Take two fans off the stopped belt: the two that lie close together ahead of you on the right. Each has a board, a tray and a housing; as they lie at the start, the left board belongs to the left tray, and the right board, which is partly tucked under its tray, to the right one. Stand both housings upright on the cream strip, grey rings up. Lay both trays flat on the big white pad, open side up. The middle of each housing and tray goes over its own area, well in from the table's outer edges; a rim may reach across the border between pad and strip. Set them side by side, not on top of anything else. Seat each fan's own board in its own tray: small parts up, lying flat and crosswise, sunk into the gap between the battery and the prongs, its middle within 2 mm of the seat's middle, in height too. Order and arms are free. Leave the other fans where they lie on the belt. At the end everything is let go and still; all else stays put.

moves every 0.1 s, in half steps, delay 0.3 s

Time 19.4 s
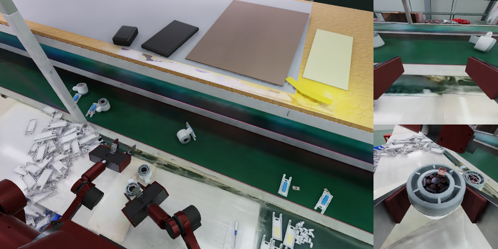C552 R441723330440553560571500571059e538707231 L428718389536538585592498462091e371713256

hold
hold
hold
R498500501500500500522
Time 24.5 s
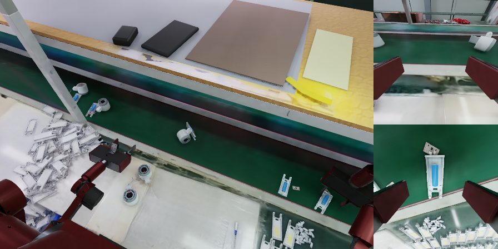C552 R652731326501600500572500430080e618676259 L428718389536538585592498462091e371713256

hold
hold
hold
R500500500500500500460
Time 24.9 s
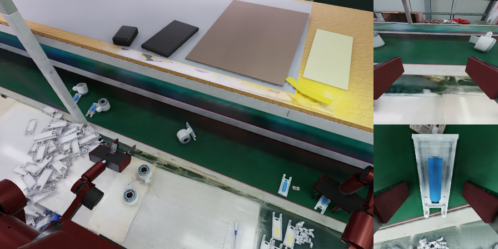C552 R651739325500600499572499431080e616680256 L428718389536538585592498462091e371713256

R500500500500500500460
R500500500500500500472
R500500500500500500487
R500500500500500500491
R500500500500500500491
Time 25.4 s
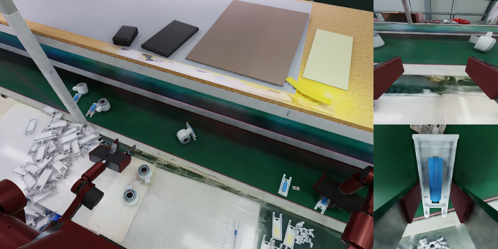C552 R651739325500600499572499431037e616680256 L428718389536538585592498462091e371713256

R494484496500500500491e500504496
R479450483e498510490
R466428472e496516486
R472440475e497512488
R488476488e499506494
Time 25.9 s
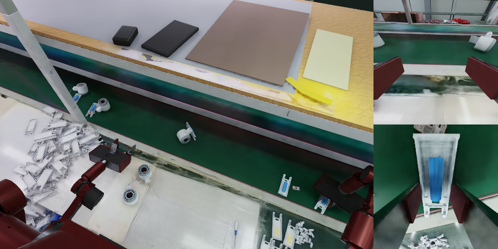C552 R648734324501600500573499431037e616681256 L428718389536538585592498462091e371713256

R498496496
hold
hold
hold
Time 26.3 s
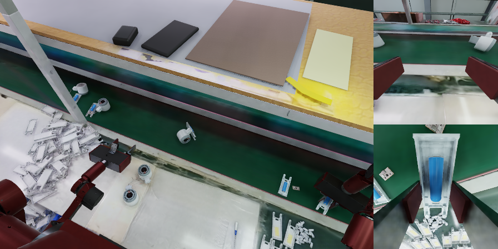C552 R645726321501600500573499431037e614683255 L428718389536538585592498462091e371713256

hold
R458504510500494500490e480510504
R345512530496478500490e429532518
R214514537493458499490e369550530
R128500514497444499490e324558528
R269496497501464502490e389534512
R283484474502466504490e392522504
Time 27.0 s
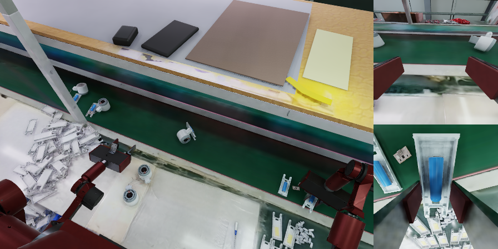C552 R603728325502600497585497448037e599688257 L428718389536538585592498462091e371713256

R234468447503460503490e367522500
R292470450504466505490e394514497
R421488476503488501490e457504497
R485496496
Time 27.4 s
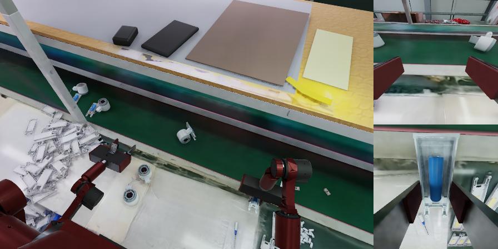C552 R554724319501600499596499471037e578694259 L428718389536538585592498462091e371713256

hold
hold
hold
R501532502e502510486
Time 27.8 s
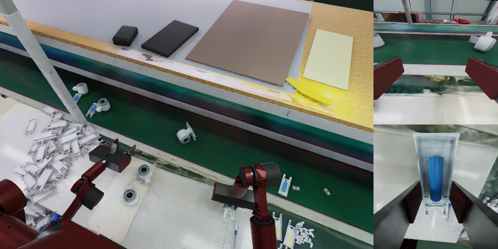C552 R544722317500600501597500476037e568697257 L428718389536538585592498462091e371713256

R501590502e504530459
R501598497e502532455
R500550496e501516478
R501510497
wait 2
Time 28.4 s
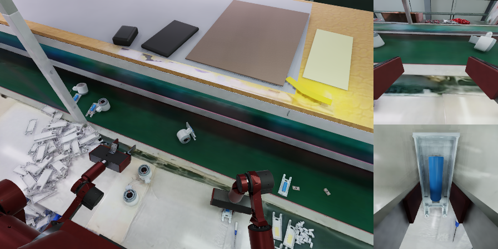C552 R544737316500600500597500476037e568701252 L428718389536538585592498462091e371713256

hold
R498500501500498500522
R498500501500498500522
R500488500500500500509
R500476500
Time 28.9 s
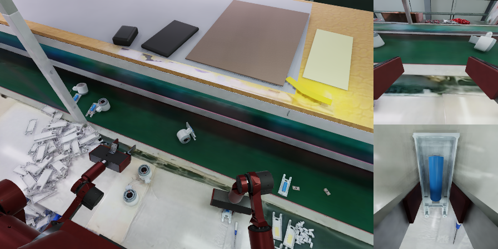C552 R544737316500600500597500476054e568701252 L428718389536538585592498462091e371713256

R500472500
R500472500
R500484500
R500484500
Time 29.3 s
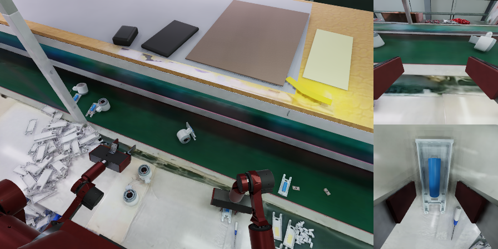C552 R545733316501600500597500477058e568700254 L428718389536538585592498462091e371713256

R500476500
R500484500
R500496500
hold
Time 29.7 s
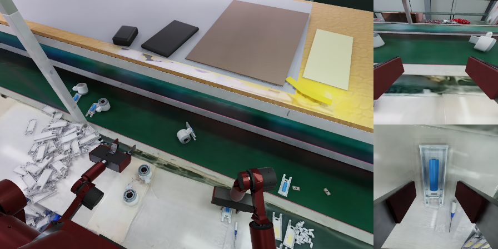C552 R545729316501600500597499477058e568699255 L428718389536538585592498462091e371713256

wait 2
R529500516500504500500e517492510
R606498551497512497500e559474531
R698488587496522495500e605446550
R750468595498528496500e632424555
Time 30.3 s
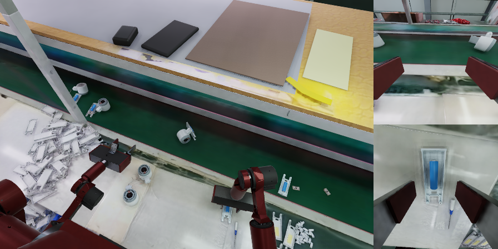C552 R550728319500600500597500475058e575694259 L428718389536538585592498462091e371713256

R759446582502530499500e637410548
R718440557503526503500e613414533
R641452532503516503500e573440518
R555478511503506503500e528476505
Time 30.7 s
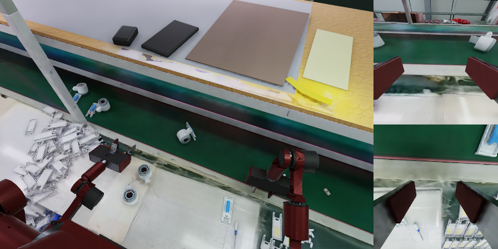C552 R594723336502600498591497458058e592685266 L428718389536538585592498462091e371713256

R510496502
hold
hold
hold
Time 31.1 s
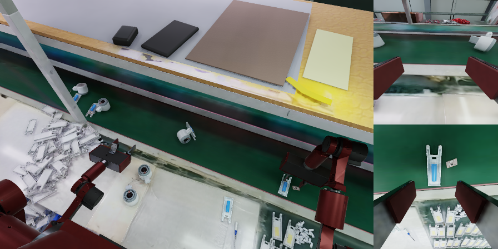C552 R612717340500600500588500452058e604676269 L428718389536538585592498462091e371713256

R499528503e496508495
R497588503e487528482
R496632500e482542473
R494610496e483534477
R496546495e491514491
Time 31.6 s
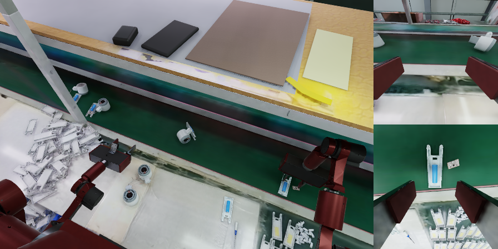C552 R612725341500600501587500452058e603678268 L428718389536538585592498462091e371713256

R499508498
hold
hold
hold
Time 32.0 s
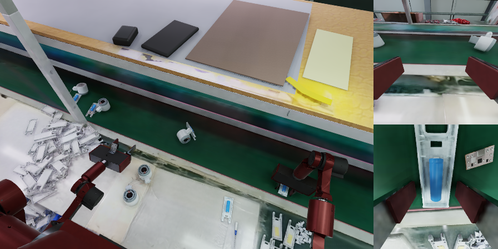C552 R611739340500600500588500452058e601683264 L428718389536538585592498462091e371713256

R500500500500500500469
R500500500500500500469
R500500500500500500491
R500500500500500500491
R500500500500500500491
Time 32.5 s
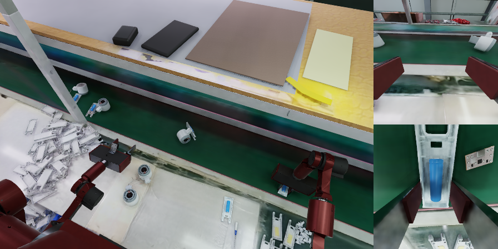C552 R611739340500600500588500452037e601683264 L428718389536538585592498462091e371713256

hold
R494476501e499492507
R478424499e500484515
R468390492e501476522
R474410492e499480518
R489462496e500490509
R497492499
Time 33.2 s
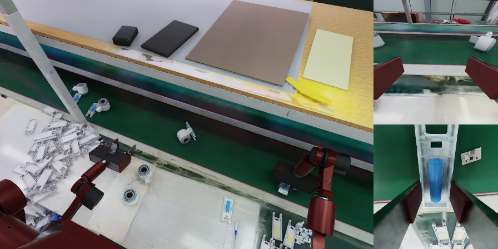C552 R608726339500600500588500452037e600681266 L428718389536538585592498462091e371713256

hold
hold
hold
R453512497497496499490e477510502
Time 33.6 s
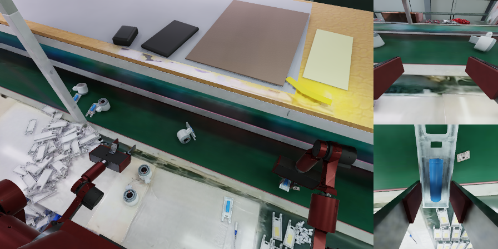C552 R606720339500600501588500452037e596681267 L428718389536538585592498462091e371713256

R331536483494486496490e417540500
R197548453496472495490e351564490
R290528462497478499490e398542488
R286512437501478502490e393534480
R222502402504476505490e358540467
R275492412503476507490e384526470
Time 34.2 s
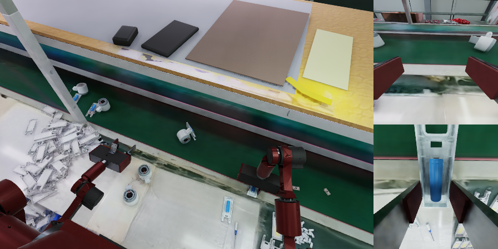C552 R563727332502600498594497465037e578689266 L428718389536538585592498462091e371713256

R410494461501490502490e453508488
R484498494
hold
hold
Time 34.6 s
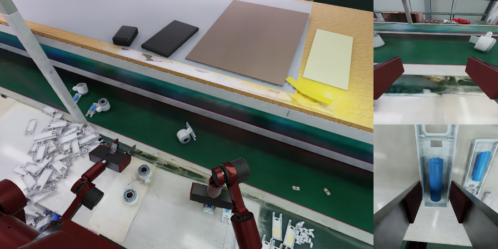C552 R522727317500600500597500477037e560694261 L428718389536538585592498462091e371713256

hold
R500520500e504508489
R500560500e506522473
R500566500e507524471
R501532497e504512485
R501508497
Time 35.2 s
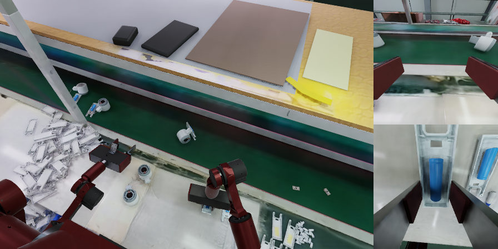C552 R522732318500600500597500476037e559695260 L428718389536538585592498462091e371713256

hold
hold
hold
R501500502500500500518
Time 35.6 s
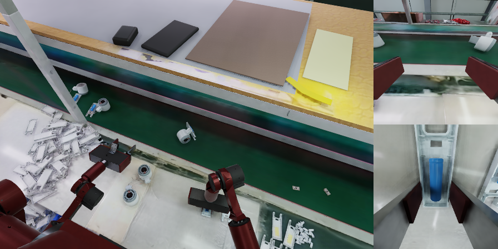C552 R523737317500600499597500476037e560697258 L428718389536538585592498462091e371713256

R500498500500500500518
R500488500500500500507
R500478500
R498472501
R498472501
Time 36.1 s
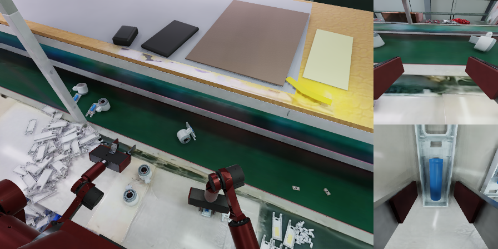C552 R523736317500600499597500476054e560696258 L428718389536538585592498462091e371713256

R500472500
R501472502
R499484503
R500496500
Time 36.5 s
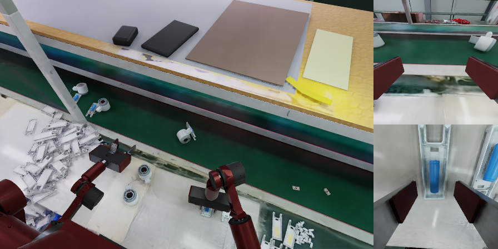C552 R523731317501600499597499476054e560695260 L428718389536538585592498462091e371713256

hold
hold
hold
R514500511502504499500e507500501
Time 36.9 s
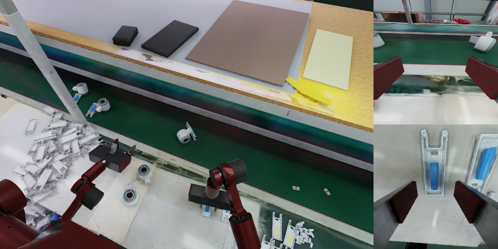C552 R523728317501600500597499476054e561693262 L428718389536538585592498462091e371713256

R556504538502514499500e522494510
R614506570503530497500e543486518
R673504594504544494500e563474529
R718500598503550492500e578464533
R757494587503556492500e591454536
R779486567502558495500e600446532
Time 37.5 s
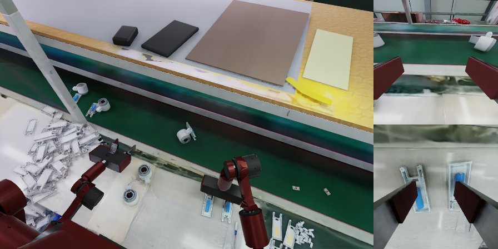C552 R545729331502600502590499457054e569690265 L428718389536538585592498462091e371713256

R784482538503556497500e604436528
R774478510501552497500e606432521
R741480485501544502500e599428515
R707478474502538504500e592432505
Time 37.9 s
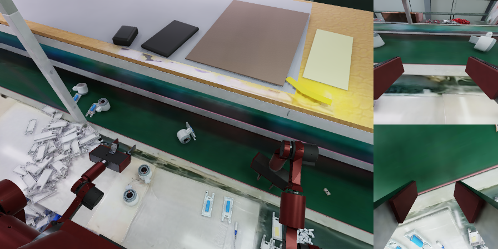C552 R603727345507600501564496424054e588679271 L428718389536538585592498462091e371713256

R668478469503530503500e581434501
R626484468502520505500e566446495
R586486477502514505500e550456495
R548492485501508502500e529476496
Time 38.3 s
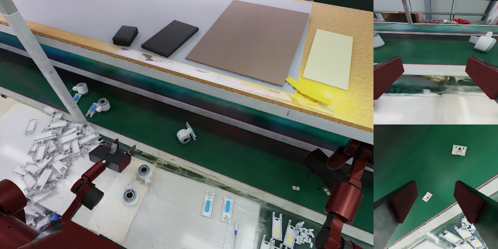C552 R649722341506600501540498408054e607666273 L428718389536538585592498462091e371713256

R518494496e510492498
hold
hold
hold
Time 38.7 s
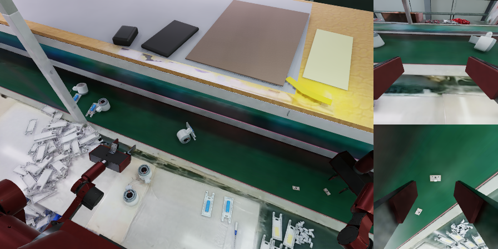C552 R661720338504600501533500406054e615659273 L428718389536538585592498462091e371713256

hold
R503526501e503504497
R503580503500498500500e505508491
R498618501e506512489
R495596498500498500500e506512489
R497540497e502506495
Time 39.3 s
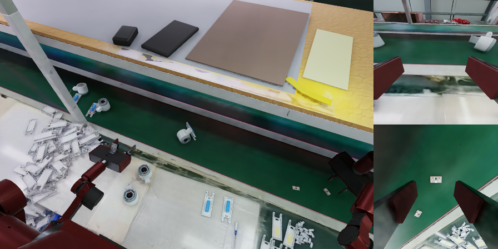C552 R661728339504600502535500406054e615660272 L428718389536538585592498462091e371713256

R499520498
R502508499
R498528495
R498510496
